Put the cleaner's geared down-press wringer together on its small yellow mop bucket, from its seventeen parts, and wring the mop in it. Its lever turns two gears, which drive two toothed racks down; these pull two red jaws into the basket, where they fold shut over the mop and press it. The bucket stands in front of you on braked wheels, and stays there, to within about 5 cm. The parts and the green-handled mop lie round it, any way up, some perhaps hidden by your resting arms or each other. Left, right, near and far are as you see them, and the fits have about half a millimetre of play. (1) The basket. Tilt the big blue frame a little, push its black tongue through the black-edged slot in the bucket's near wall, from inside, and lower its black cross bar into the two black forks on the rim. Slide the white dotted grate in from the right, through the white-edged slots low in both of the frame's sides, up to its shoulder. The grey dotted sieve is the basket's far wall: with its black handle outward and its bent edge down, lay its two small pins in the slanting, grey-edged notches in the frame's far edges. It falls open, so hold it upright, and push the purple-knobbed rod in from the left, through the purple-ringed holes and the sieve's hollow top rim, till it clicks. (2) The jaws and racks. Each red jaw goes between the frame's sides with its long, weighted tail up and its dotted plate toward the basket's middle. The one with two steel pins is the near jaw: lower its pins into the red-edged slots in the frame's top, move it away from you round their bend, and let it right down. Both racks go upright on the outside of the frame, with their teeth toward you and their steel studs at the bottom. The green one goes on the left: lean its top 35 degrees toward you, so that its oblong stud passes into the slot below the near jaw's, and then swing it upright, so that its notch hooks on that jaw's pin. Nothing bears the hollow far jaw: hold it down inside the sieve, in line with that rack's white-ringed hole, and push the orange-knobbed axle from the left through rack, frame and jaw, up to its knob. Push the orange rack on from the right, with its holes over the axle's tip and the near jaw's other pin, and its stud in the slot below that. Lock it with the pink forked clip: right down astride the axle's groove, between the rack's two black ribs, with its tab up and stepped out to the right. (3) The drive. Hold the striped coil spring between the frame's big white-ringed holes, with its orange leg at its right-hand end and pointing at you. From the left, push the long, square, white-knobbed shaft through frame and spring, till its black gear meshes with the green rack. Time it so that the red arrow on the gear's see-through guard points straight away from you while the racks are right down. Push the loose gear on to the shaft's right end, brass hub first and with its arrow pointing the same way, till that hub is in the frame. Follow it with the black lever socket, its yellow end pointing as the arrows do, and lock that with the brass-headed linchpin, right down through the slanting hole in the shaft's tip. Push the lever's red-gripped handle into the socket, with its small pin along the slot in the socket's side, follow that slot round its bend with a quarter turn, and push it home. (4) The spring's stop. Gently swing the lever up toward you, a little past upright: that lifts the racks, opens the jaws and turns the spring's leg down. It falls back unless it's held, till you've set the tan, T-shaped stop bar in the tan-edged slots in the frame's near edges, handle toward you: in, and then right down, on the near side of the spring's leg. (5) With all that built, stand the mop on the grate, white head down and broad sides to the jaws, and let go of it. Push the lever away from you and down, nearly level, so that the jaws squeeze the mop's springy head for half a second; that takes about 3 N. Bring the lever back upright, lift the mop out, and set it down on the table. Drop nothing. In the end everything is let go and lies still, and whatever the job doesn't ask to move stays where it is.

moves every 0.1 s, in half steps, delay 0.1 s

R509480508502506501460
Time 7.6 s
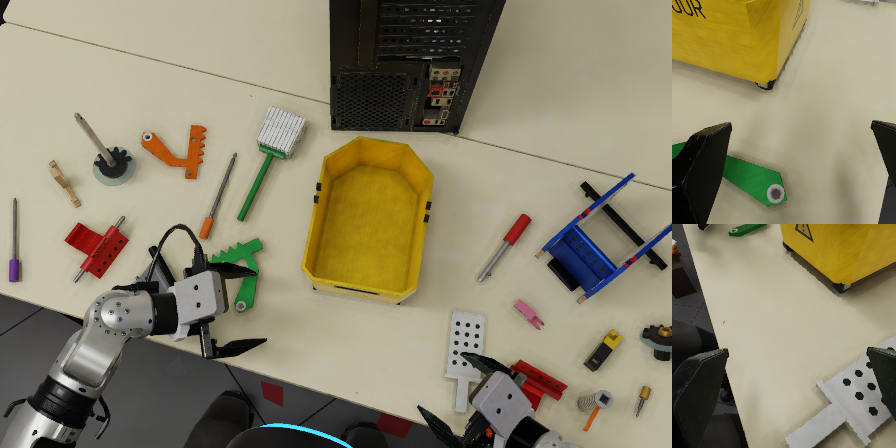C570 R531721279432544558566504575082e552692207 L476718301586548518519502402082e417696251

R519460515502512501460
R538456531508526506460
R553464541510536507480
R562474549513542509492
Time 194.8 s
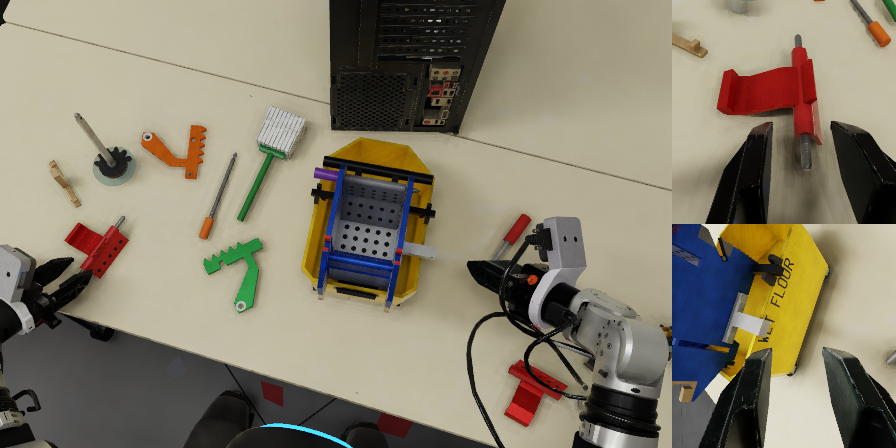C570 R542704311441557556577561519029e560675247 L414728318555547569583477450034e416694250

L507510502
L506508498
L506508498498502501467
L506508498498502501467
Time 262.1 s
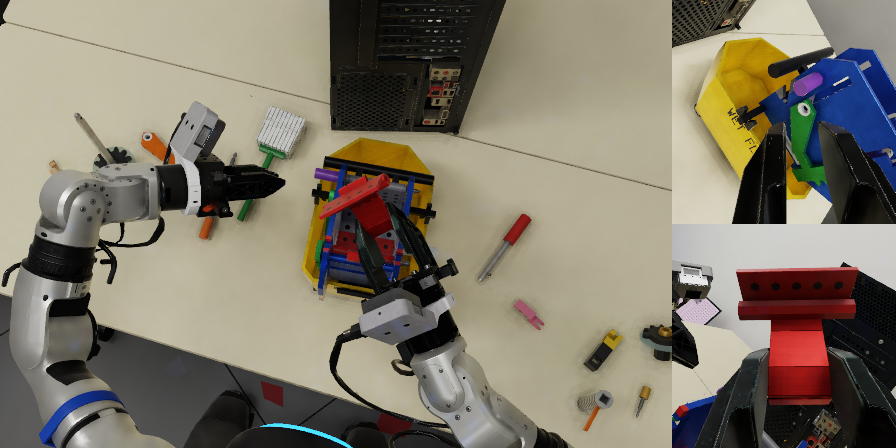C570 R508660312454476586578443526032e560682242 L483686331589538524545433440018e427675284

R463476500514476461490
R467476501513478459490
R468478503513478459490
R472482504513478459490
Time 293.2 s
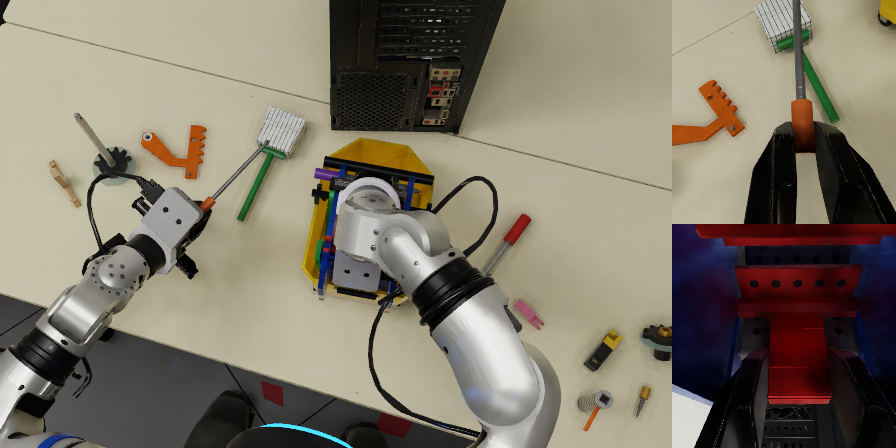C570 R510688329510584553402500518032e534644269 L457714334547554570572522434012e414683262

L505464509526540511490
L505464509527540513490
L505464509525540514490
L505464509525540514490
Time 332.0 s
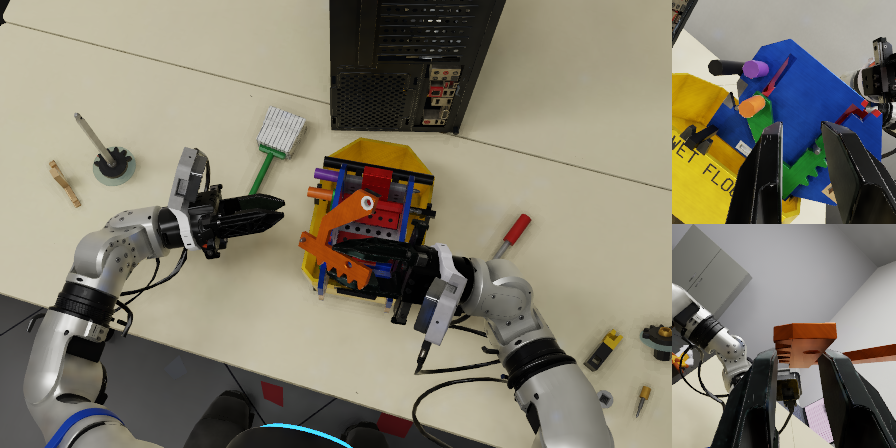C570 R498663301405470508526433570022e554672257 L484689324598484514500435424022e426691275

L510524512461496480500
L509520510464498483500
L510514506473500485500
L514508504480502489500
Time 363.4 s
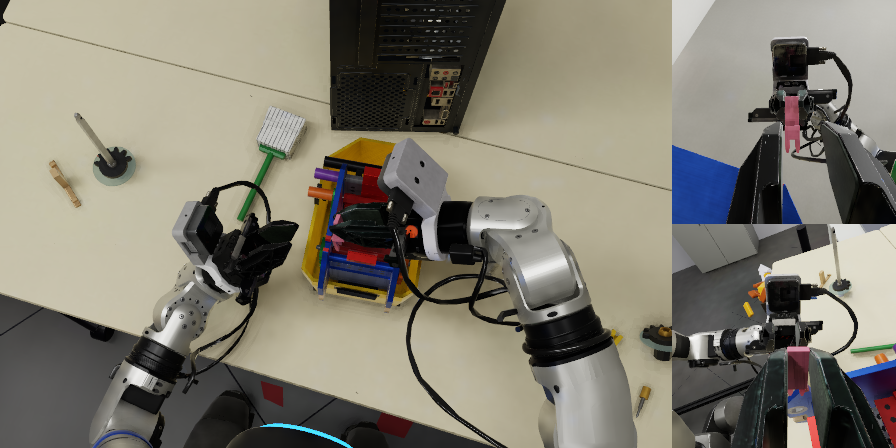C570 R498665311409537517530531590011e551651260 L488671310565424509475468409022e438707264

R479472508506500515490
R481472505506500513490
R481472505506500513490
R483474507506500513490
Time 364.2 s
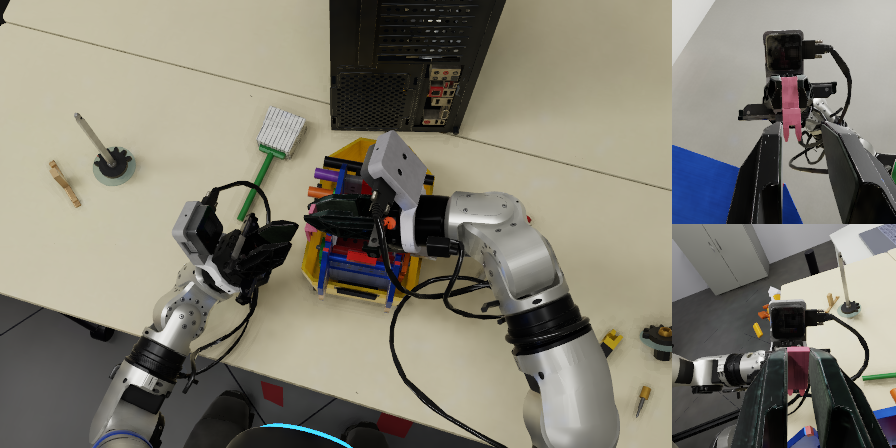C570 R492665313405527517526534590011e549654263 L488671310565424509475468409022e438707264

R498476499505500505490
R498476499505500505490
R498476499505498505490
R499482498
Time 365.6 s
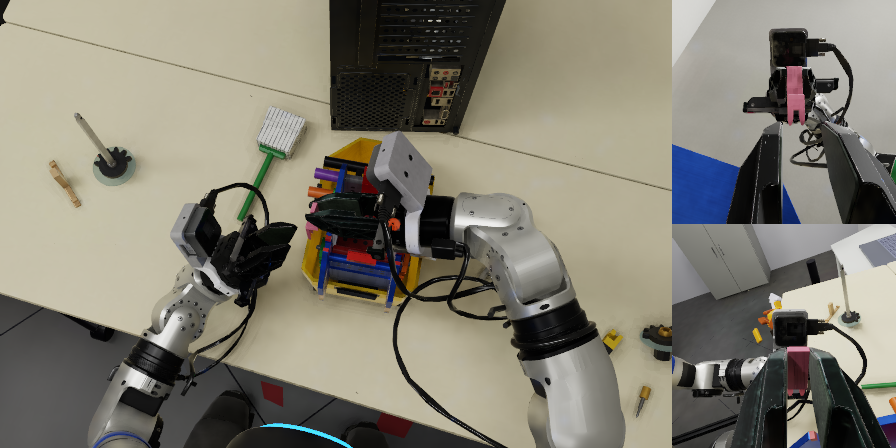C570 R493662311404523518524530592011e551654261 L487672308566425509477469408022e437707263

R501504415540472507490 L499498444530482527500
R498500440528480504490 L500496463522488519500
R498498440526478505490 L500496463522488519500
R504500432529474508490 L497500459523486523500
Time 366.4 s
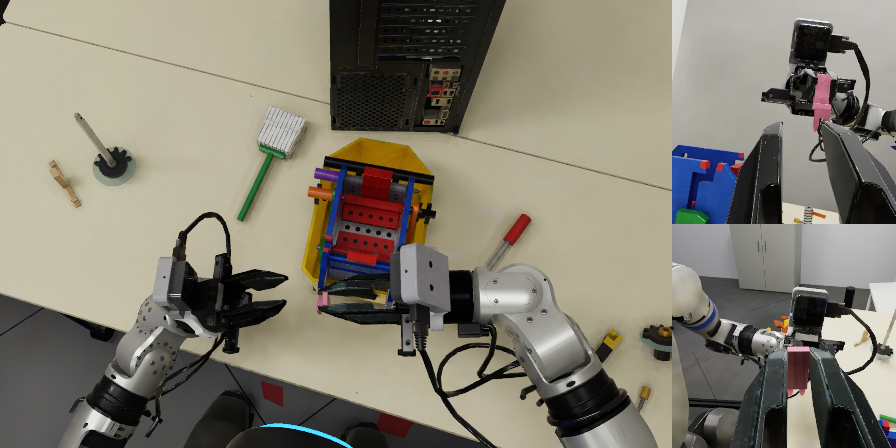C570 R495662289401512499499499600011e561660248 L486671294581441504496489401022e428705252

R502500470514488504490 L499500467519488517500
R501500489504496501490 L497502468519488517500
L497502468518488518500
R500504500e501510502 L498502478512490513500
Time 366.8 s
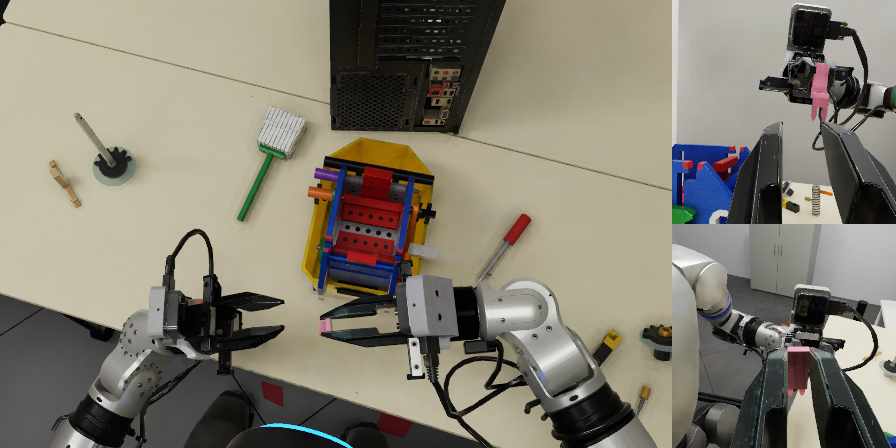C570 R496662284401511493492490599011e562661245 L486671288586448503503499400022e425703247

R500506500e501512502 L506498486509492510500
R500506500 L509498489509494508500
L512498490507494509500
L514500490505494509500
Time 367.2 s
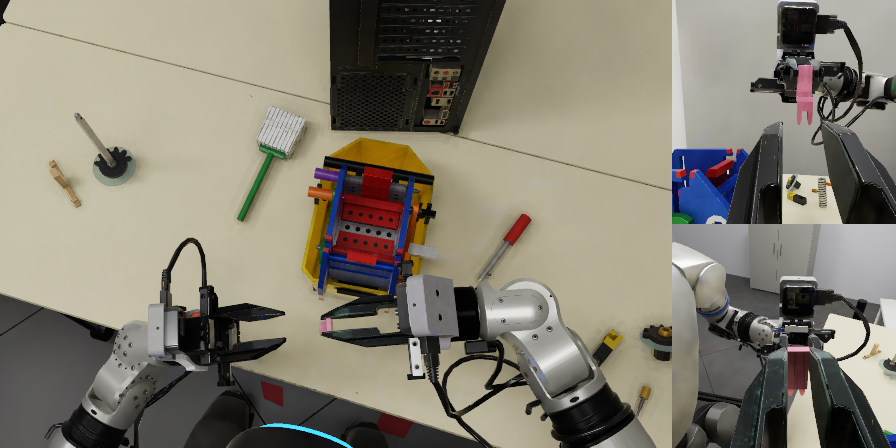C570 R496662284401511494493491599011e562662245 L487670286587452504507505400022e424703245

L514500490505496509500
L512504492503496510500
L507506496500498508500
L503506497
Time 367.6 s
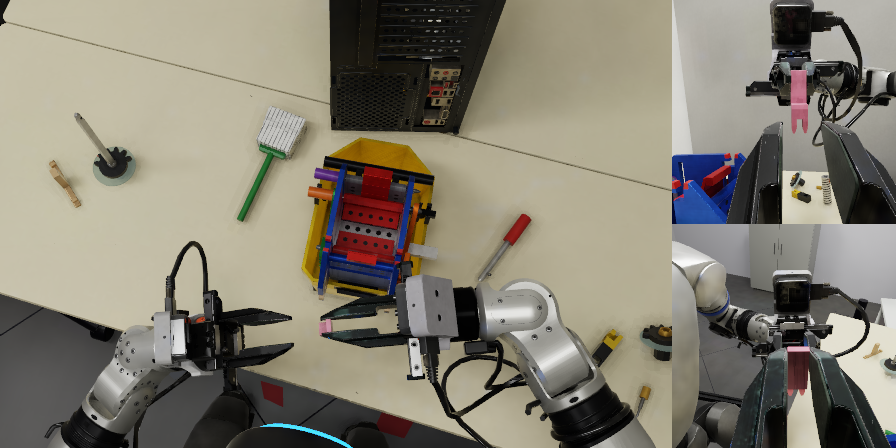C570 R496662284401511493492491599011e562662245 L488669284589454504509508401022e423702245

L502508499
L500508500
L500508500
L500506500
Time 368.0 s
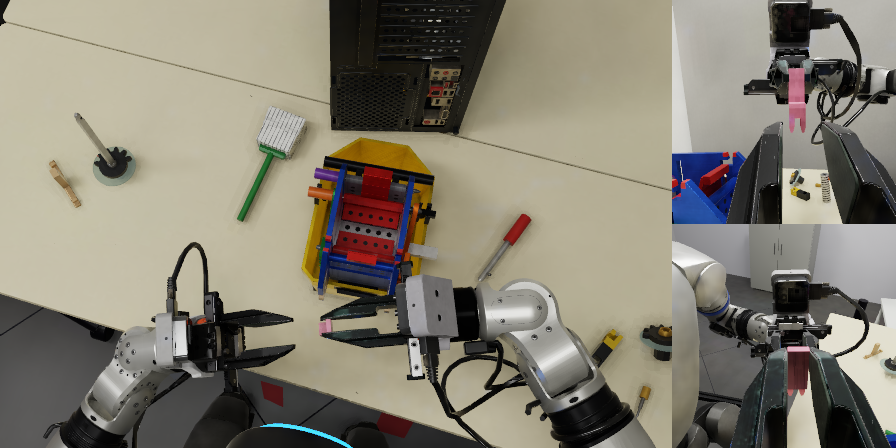C570 R496662284401511493492491599011e562662245 L489669284589455504509508401022e423702245

hold
hold
hold
L515494502
L528488503
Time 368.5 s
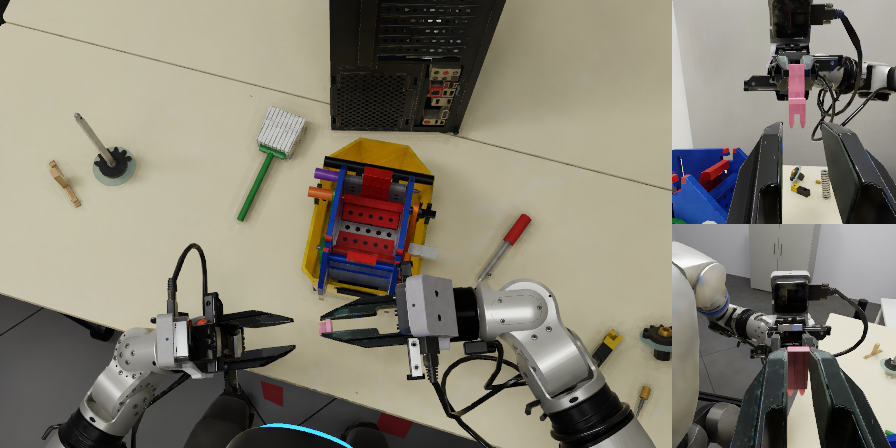C570 R496662284401511493492491599011e562662245 L489670284590456505509508401022e423702245

L534486501499502498500
L525490499
L518492499
L516492499
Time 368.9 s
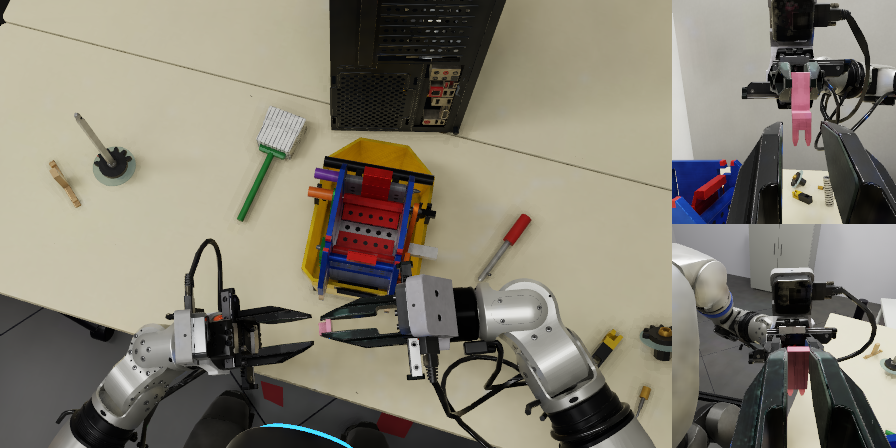C570 R496662284401511493492491599011e562662245 L494668285590456505509508401022e425703249

L518492499
L518492499
L512494499
L512494499
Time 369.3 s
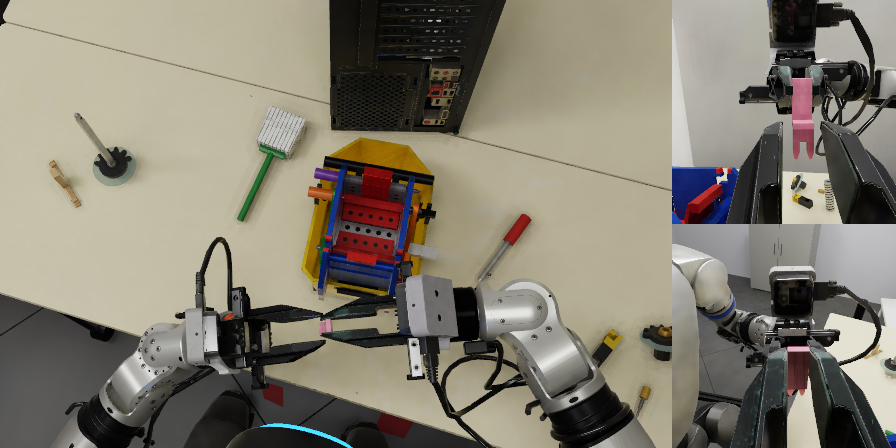C570 R496662284401511493492491599011e562662245 L496667285590456505509508401022e426704251

L515492500
L512494499
L506496498
Le495496505
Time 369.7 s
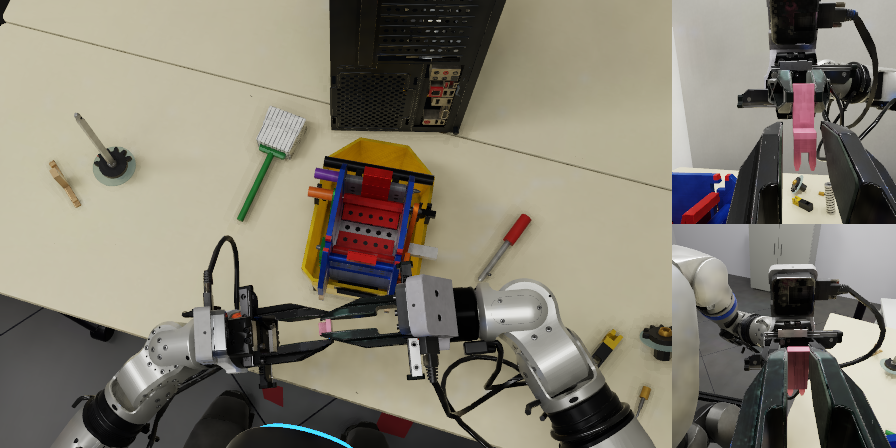C570 R496662284401511493492491599011e562662245 L498666285590456505509508401022e427704253

L502498499499502498479e495496505
L499496498499502498479
L500496500499502496490
L500496500499500498490
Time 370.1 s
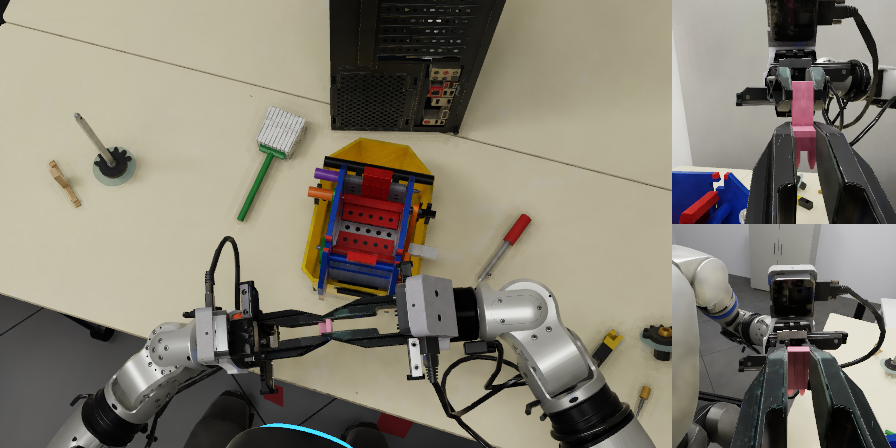C570 R496662284401511493492491599011e562662245 L498666285590457505509508401011e426704253

L500496500499500498490
hold
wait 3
R500500500500498500514
R500500500500498500512
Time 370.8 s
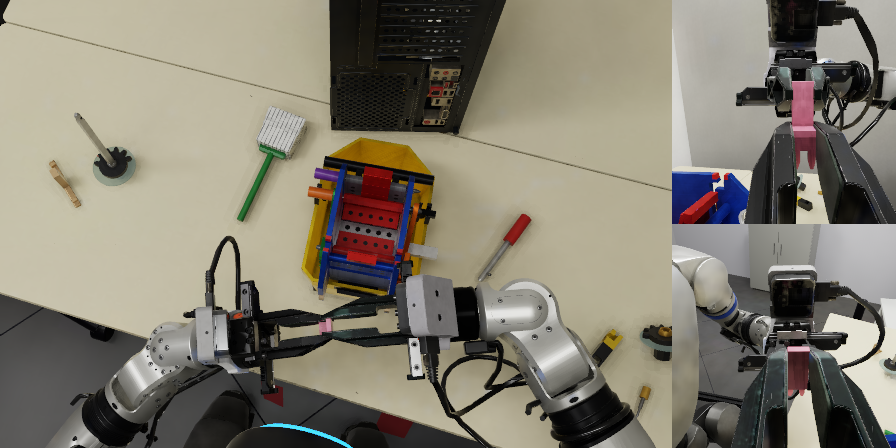C570 R496662284401511494493491599012e562662245 L498666285590456505509508401011e426704253

R500500500500500500509
L500506500
L500506500
L500504500
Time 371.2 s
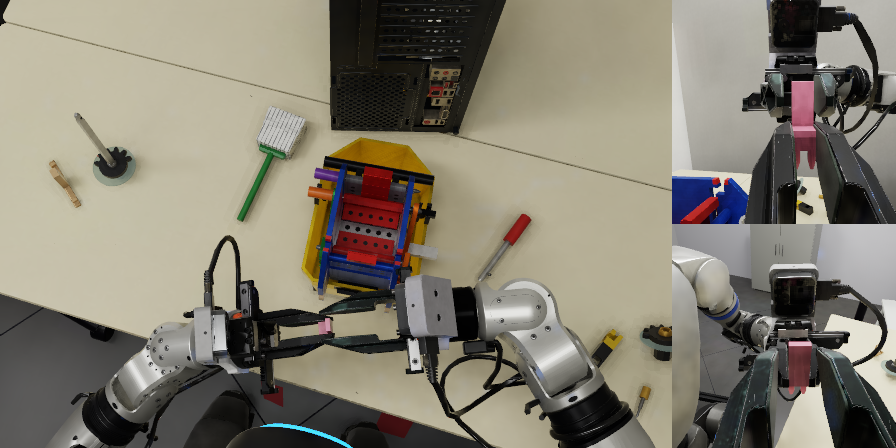C570 R496662284401511493492491599022e562662245 L498665285589455505509508401011e426704253

R517500501 L501504502
R527498501
R530496504
R520494503
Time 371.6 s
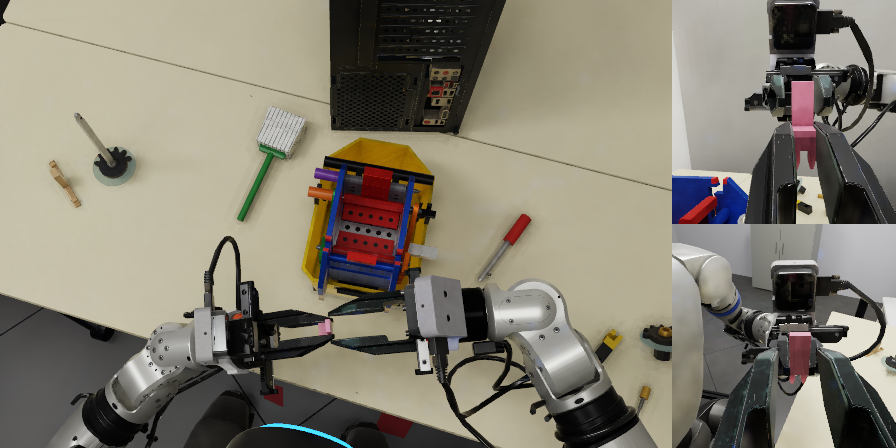C570 R498663284401511493492492599022e563662244 L498665284589456504509508401011e426704253

R517494501
R517494501
R518492503
R518492503
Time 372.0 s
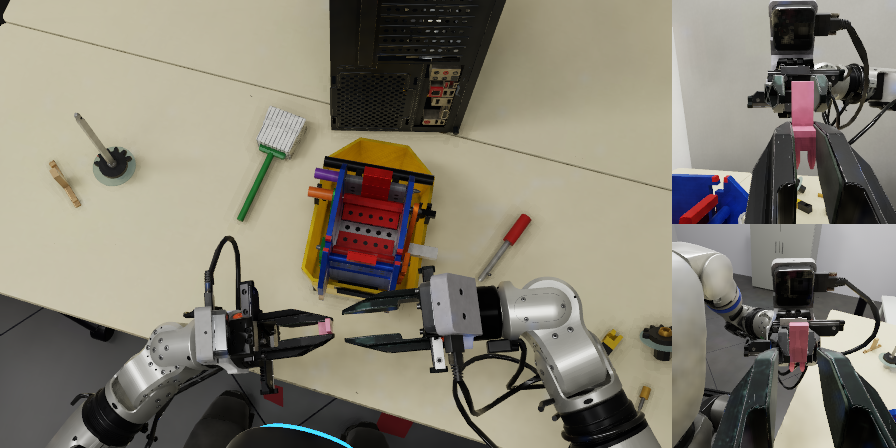C570 R501662284401512493492492599022e563662243 L498665285590456505509508401011e426704253

R520494503
R517494501
R511494501
R506494500
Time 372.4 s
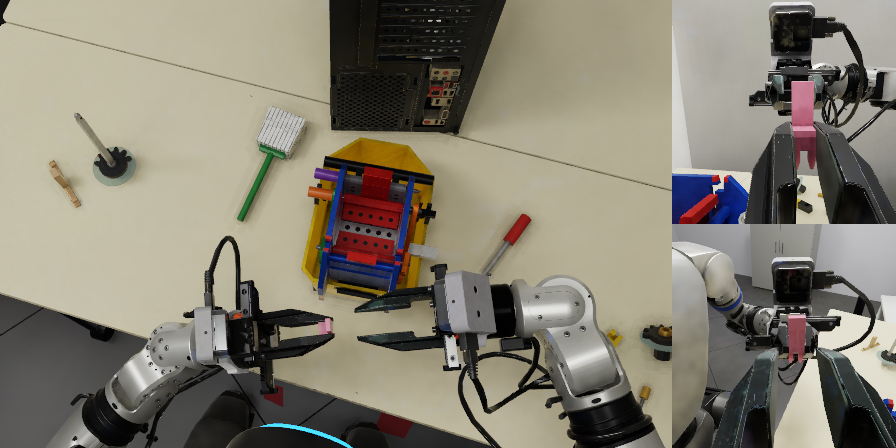C570 R504662285401511493492492599022e563661243 L498665285590456505509508401011e426704253

R502494499
R502494499
R502494499
R502494499
R500496500
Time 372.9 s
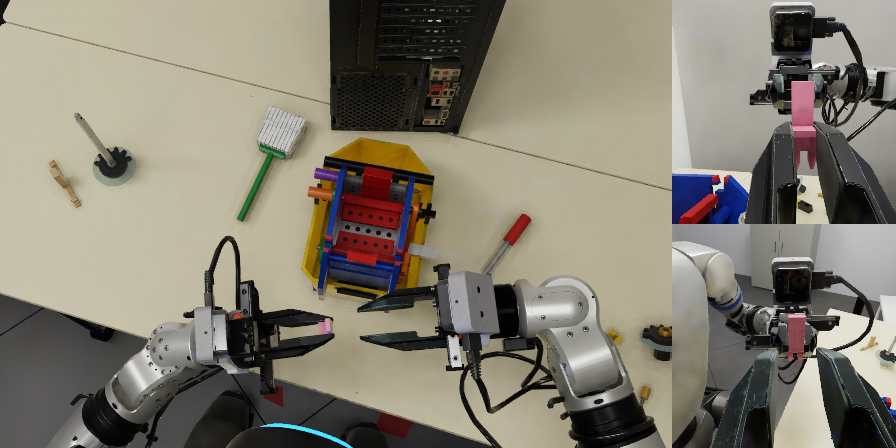C570 R505662285401512493492491599022e563661243 L498665285590456505509508401011e426704253

hold
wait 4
R513504501507498496500 L494522500495498504490
R525510501514498492500 L488546501490496509490
R521520500523498485500 L501564504484494517490
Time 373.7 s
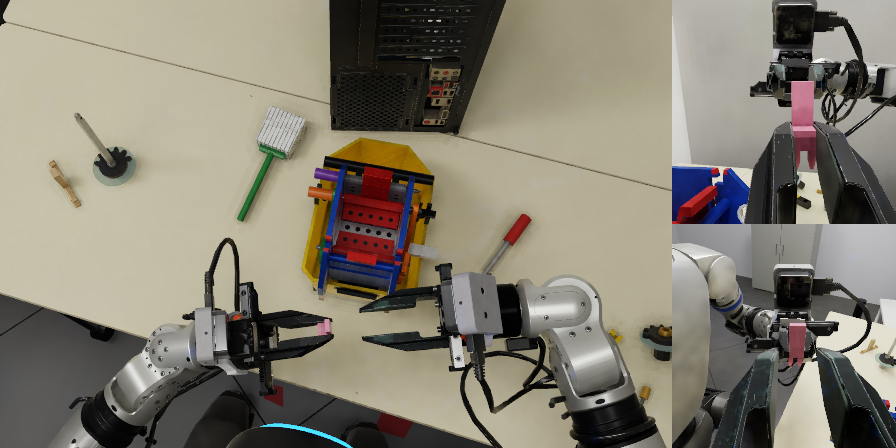C570 R506661284401511492491489599022e563661243 L498668285590458507510505401011e426704251

R510528499528498482500 L518570503481494522490
R499528498526496482500 L525562501481496520490
R497530497528496480500 L525570501479496522490
R495532497529496479500 L525576501476496526490
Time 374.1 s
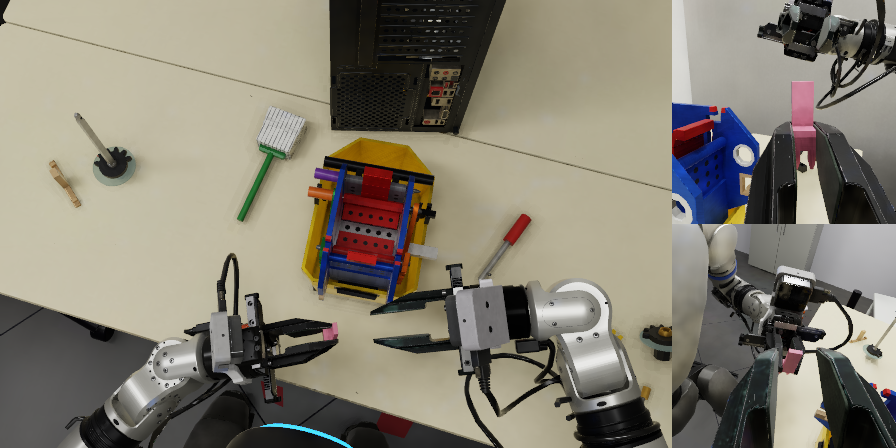C570 R508665285402520493488476596022e563662242 L500680286594470514513496401011e425703247

R495528497526496482500 L520566498480496524490
R498528499528496482500 L515568496480498526490
R498532499532494481500 L515576494480498531490
R498526499525496485500 L510560493482500524490
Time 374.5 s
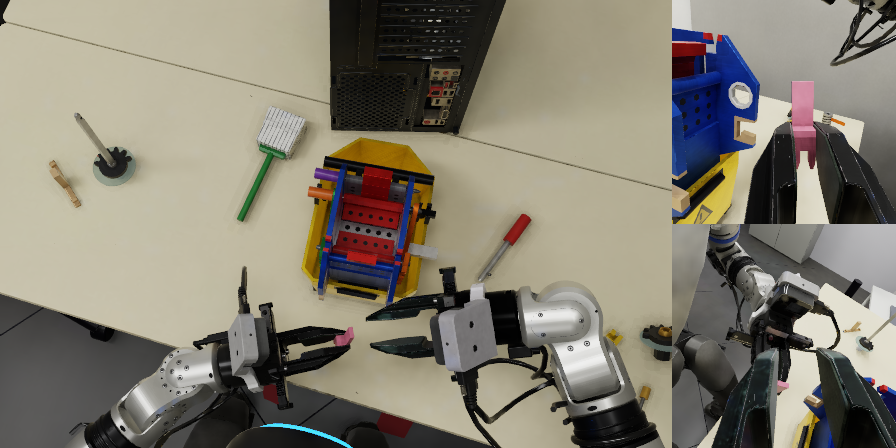C570 R507670284405531495483462591022e564662241 L503692286597487519518486403011e425703246

R498528501528494482500 L508564491481500528490
R496534501532492481500 L506572490481500535490
R499540504540490478500 L504582486479500541490
R499542504540486478500 L504580484479500541490
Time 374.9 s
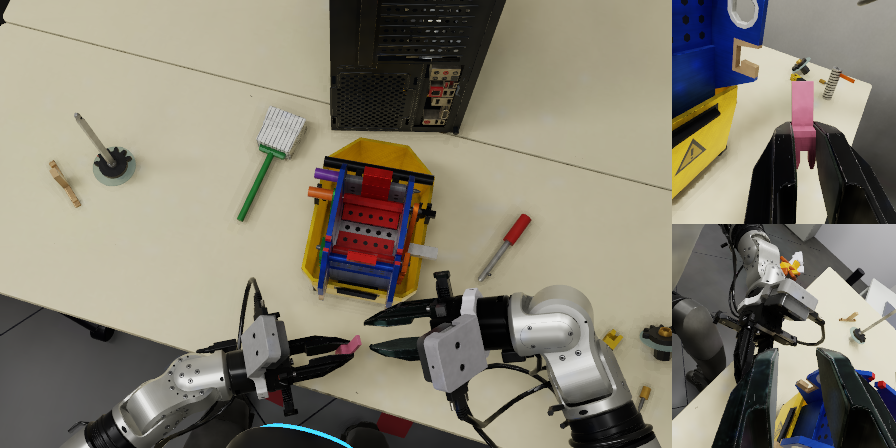C570 R507674284409541499476448582022e564663241 L504705285597508521522478405011e424702247

R500540508542484478500 L502552487485500527490
R503540510540484480500 L501524489493502512490
R505540511540484480500 L502502491
R507540510538484479500 L502496493
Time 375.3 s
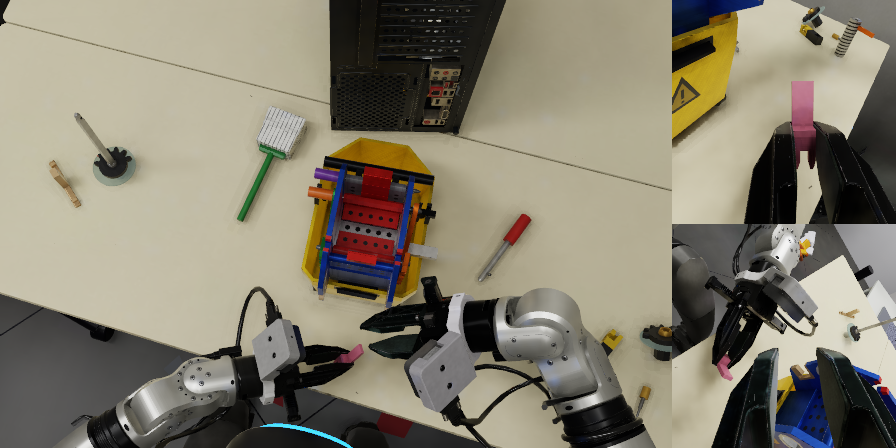C570 R507681285414551501462434565022e563666243 L504714284595525521527475407011e423702248

R509538508537482477500 L503496495
R510536506537480477500 L503496495
R508534500535480478500 L501496496
R510534497535480476500 L501496498
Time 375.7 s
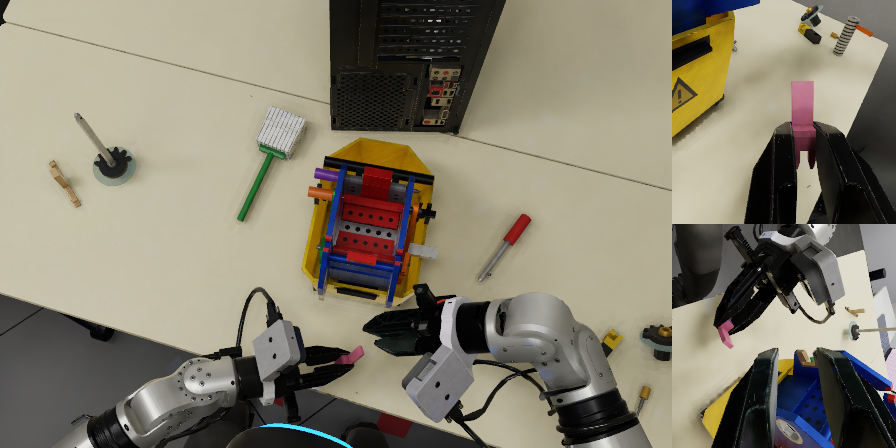C570 R508687286420560504447428545022e562668244 L504714284595525520526475407011e423702248

R509534495532478474500
R509532493532476474500 Le493492506
R507530490532476474500 Le493492506
R509530489532478472500
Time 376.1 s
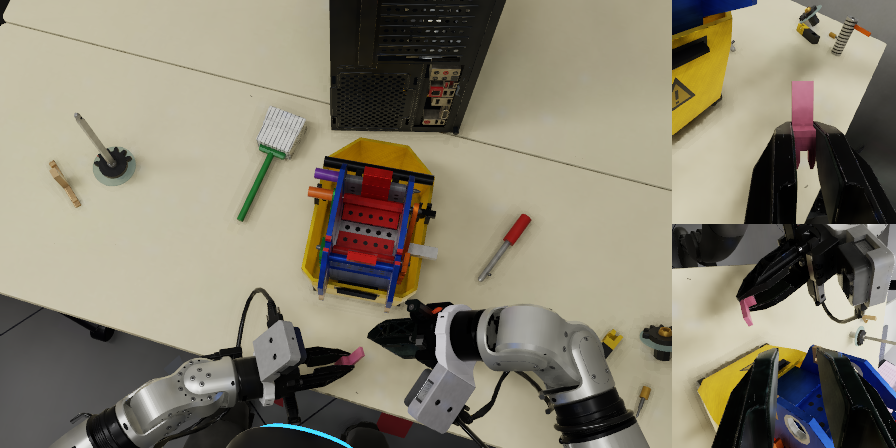C570 R510692286429570508433429523022e562669245 L504713283595525519526475407011e423702249

R509530487532476472500
R507528490530478473500
R506520492522484481500
R499518498513490488500
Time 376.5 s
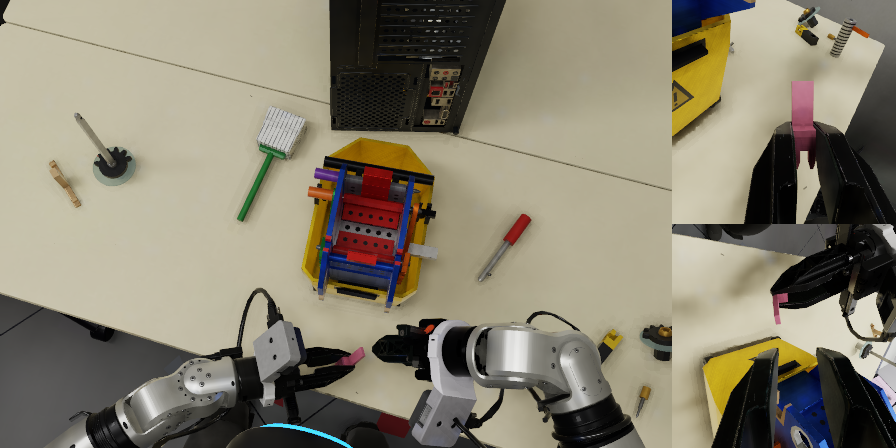C570 R512696284439578513421438502022e562670244 L504713283595525519526475407011e423701249

R496518499509494493500
R494520500507494494500
R494520500507494494500
R492518500507494494500
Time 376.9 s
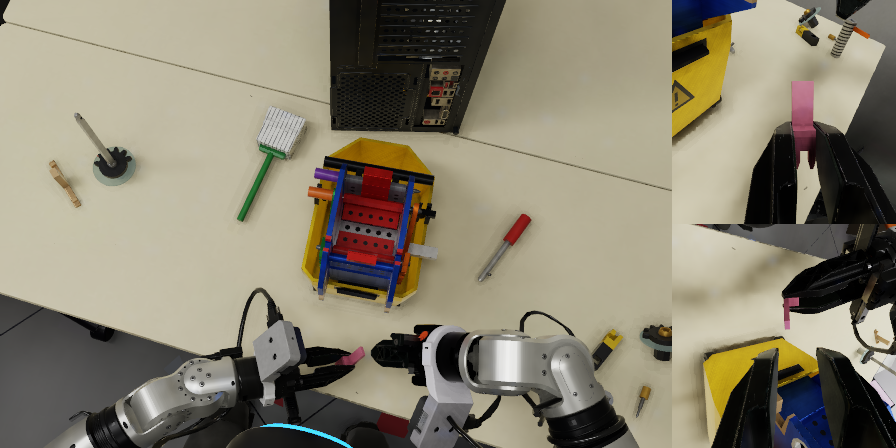C570 R512699284441580515419441496022e562672243 L504713284595524520526475407011e423701249

R493516498507496494500
R496512499505498495500
R498506501
R498504501
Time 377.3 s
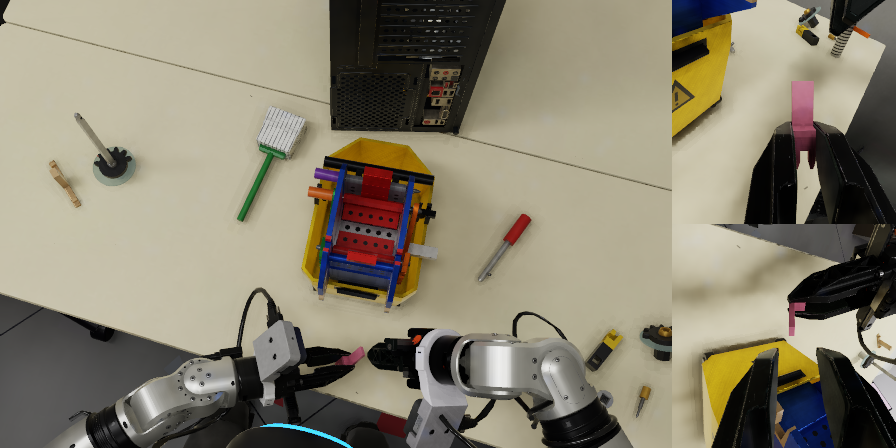C570 R511701284443581516418444493022e562674244 L504713284595525520526475407011e422701250

R498504499
R498504499
hold
hold
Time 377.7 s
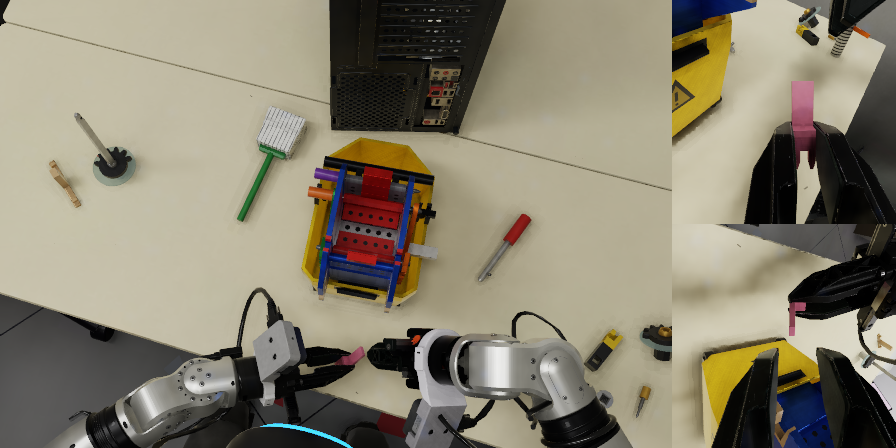C570 R511701284444581516417444492022e562674244 L504713284595525520526475407011e422701250

hold
hold
R488514501499498502500
R480524504
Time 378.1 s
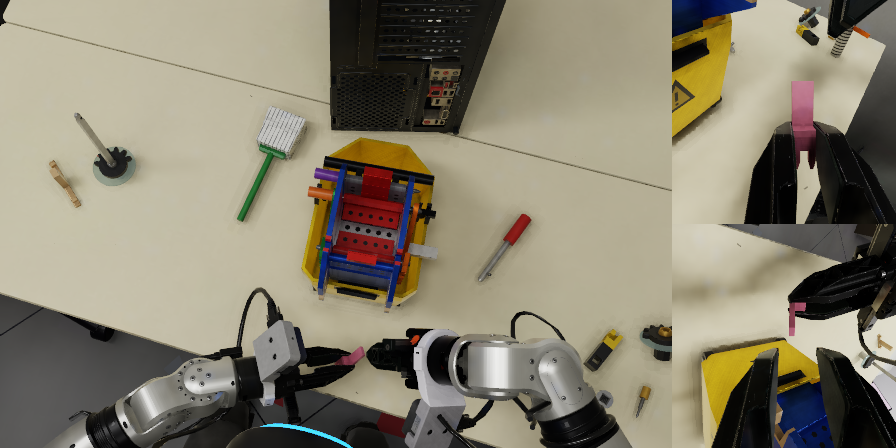C570 R510702284444581516417444492022e562674244 L504713284595525520526475407011e422701250

R479528506499498502500
R490520507
R491518505
R493516504
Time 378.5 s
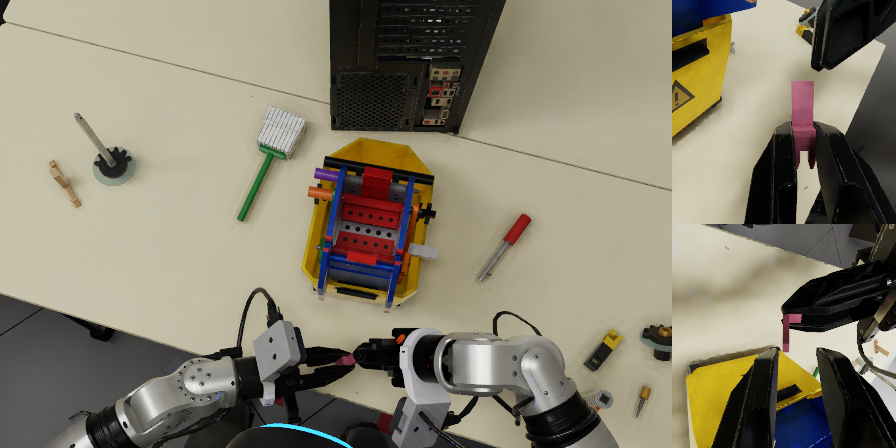C570 R507705284442580515419443491022e560678245 L504713284595525520526475407011e422701250

R492516502
R492516502
R494512502
R494512502
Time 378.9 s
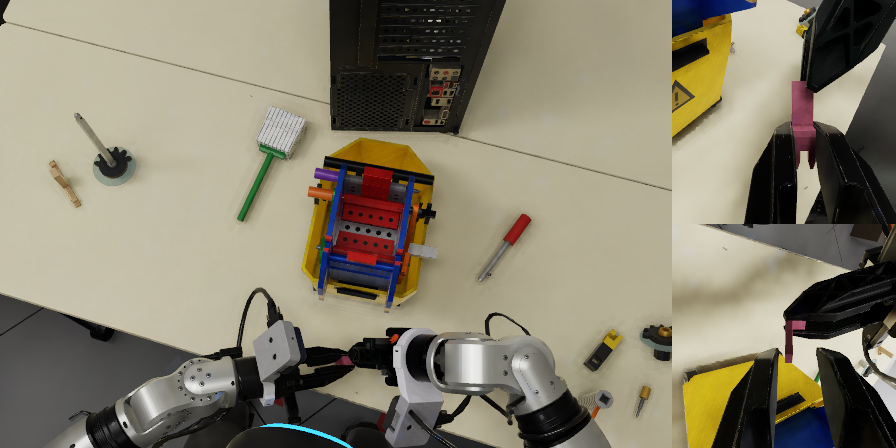C570 R505708285442580515419443491022e559680246 L504713284595525520526475407011e422701250

R492512502
R494510502
R498506501
R502502499498500501478
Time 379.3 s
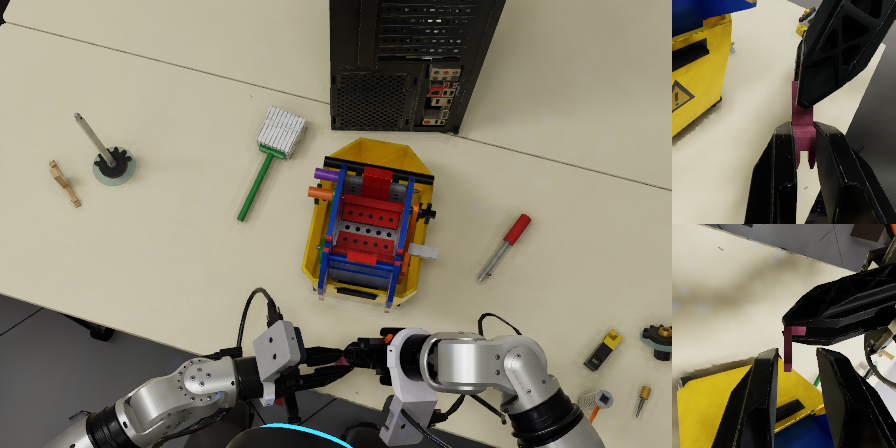C570 R504710285442580515418443491022e558681247 L504713284595525520526475407011e422701250

R500502500498500501478
R498500499499500502491
R493496498
R493496498
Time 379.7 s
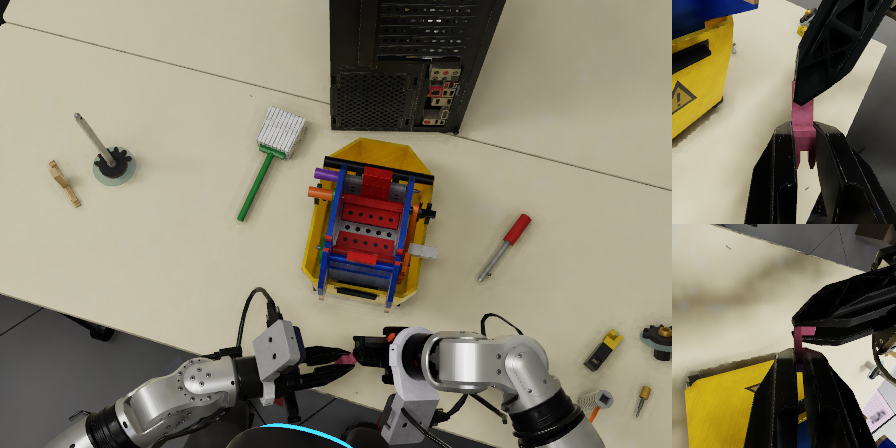C570 R505710286443581516418444493003e558682246 L504713284595524520526475407011e422701250

R493496498
R495496497
R495498497
R495496497
R495498497
R495498497
R495498497
R495498497
R496498499
R495496497
R495498497
R495498497
R496498499
R496498499
R495498497 L499500498500500500514
R495498497 L499500498500500500514
L500500500500500500510
R512506505500502494497
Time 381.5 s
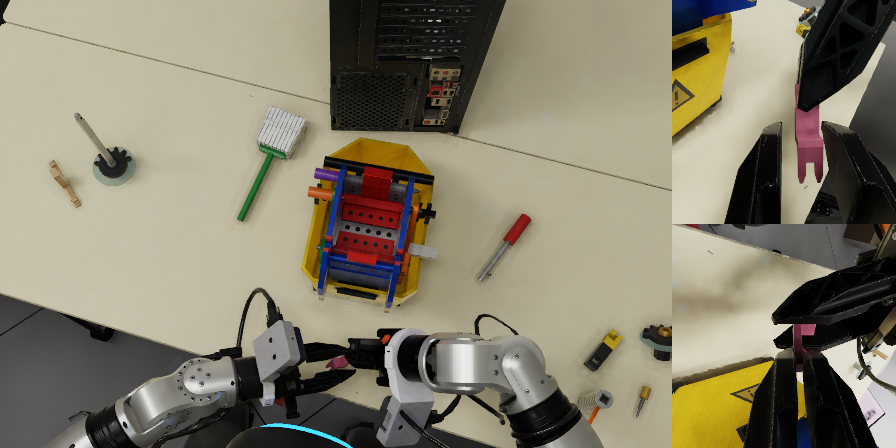C570 R503709285440578514420440491004e558682247 L504713284595525519526475407023e422701250

R511506503
R509504504
R507502502
R505502503 L487496498
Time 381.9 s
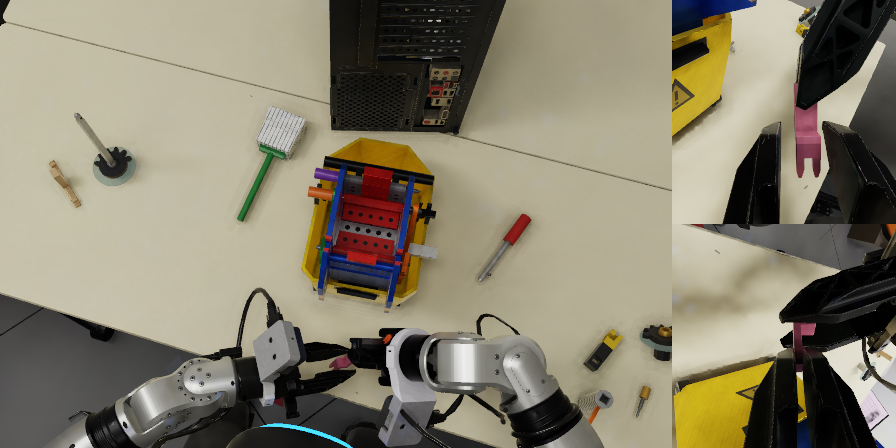C570 R504710285441580514419442491004e558682247 L504713284595525519526475407024e422701249

L476494494
L472490496
L484488501
L485488500
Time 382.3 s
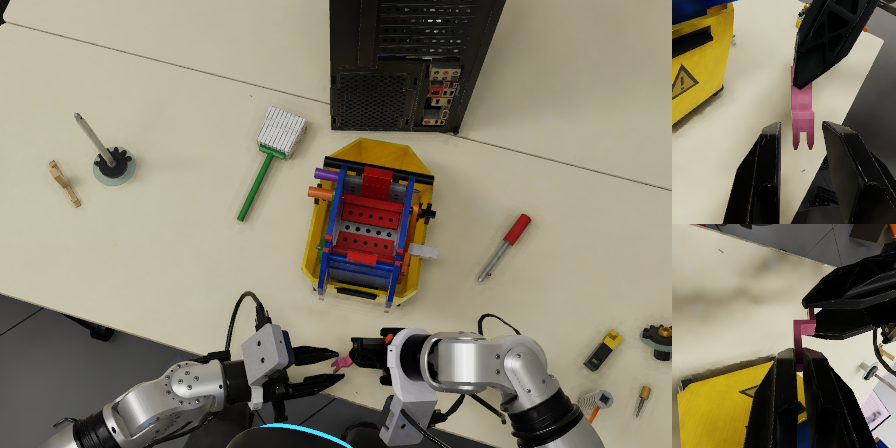C570 R504710285442580515419442492004e558682247 L501713282595526519526474407024e420698247

L485490500
L483492499
L483490499
L483492499
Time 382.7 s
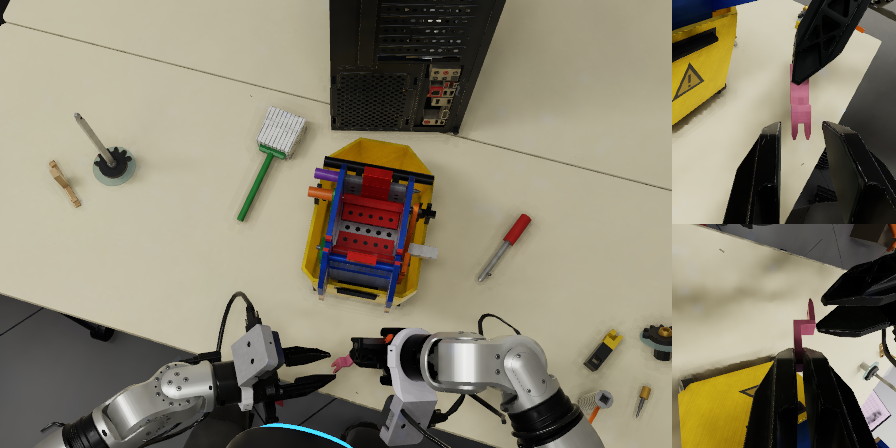C570 R504710285442580515419442492004e558682247 L498712282595525519526474407024e418696246

L485490500
L490494501
L496496501
L499496502
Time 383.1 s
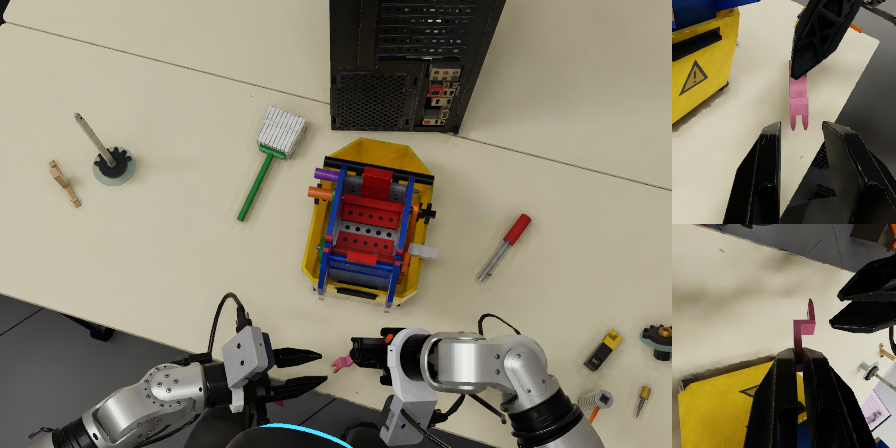C570 R504710285442580515419442492004e558682247 L496711282595525519526474407024e416694244

hold
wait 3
L485494504509498502500
L472488510516498504500
L473484522531500508500
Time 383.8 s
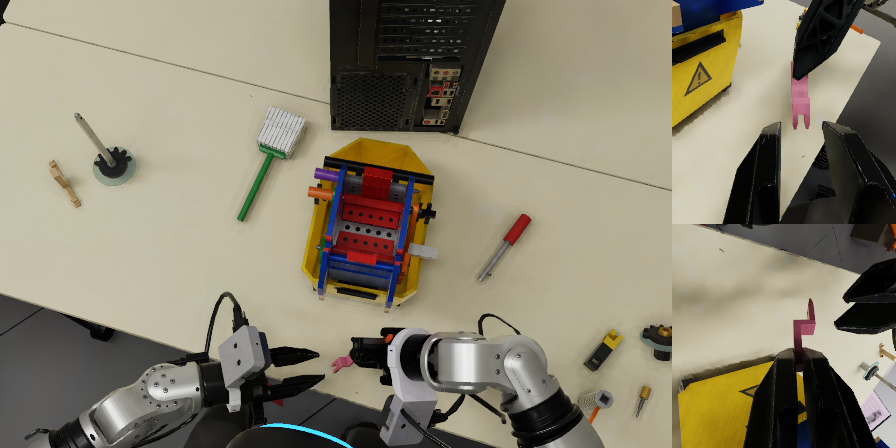C570 R504710285442580515419442492004e558682247 L494711282595525520526476407024e416694244

L485484533540500509500
L491486540545500512500
L491490542546500514500
L489492543546498514500
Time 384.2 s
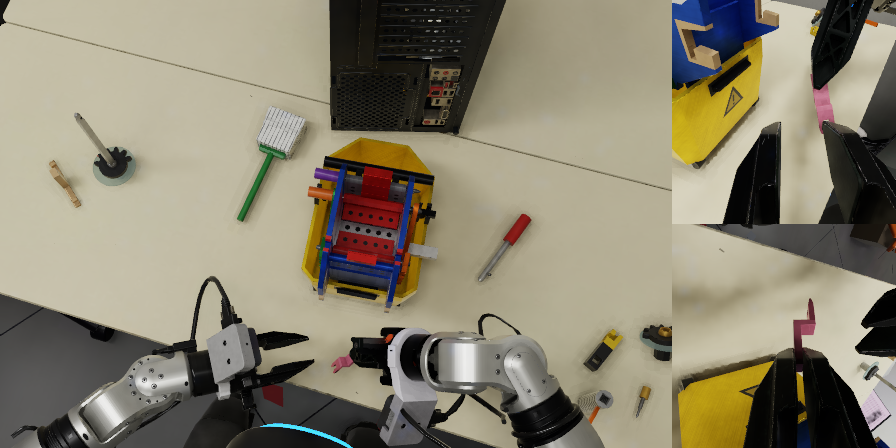C570 R504710285442580515419442492004e558682247 L492707287594524525526498404024e414692245

L491492542546498514500
L492492544546498514500
L490492544548498514500
L488492545546498514500
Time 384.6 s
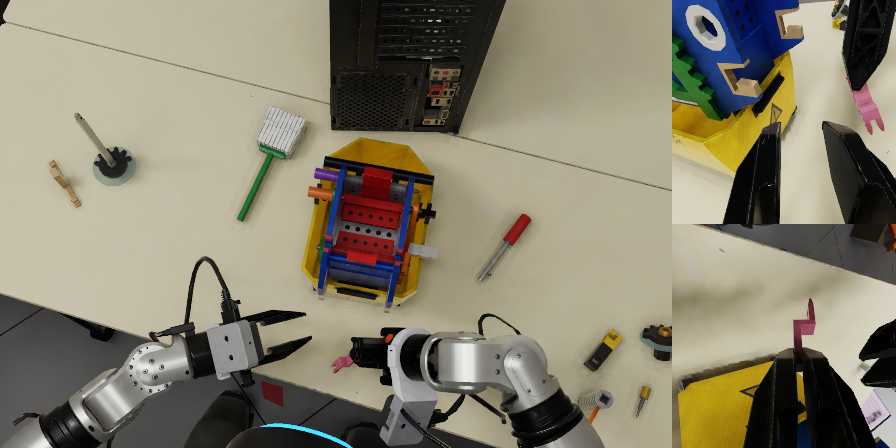C570 R504710285442580515419442492004e558682247 L491705294592523531525525407024e415692248

L490492544546498516500
L490490544546498516500
L490492544548496514500
L490492544548498514500
